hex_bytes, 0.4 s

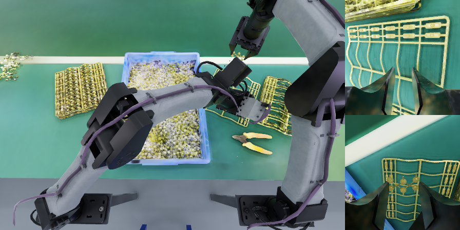R 253 434 465, 14 91 39, 90 5 -44, 48. L 231 521 290, 71 70 6, -41 48 -77, 26. Camera 553, -1 90 43, 100 1 0

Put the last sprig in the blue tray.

8098007E18097FE80498895A6465E0907876878B04
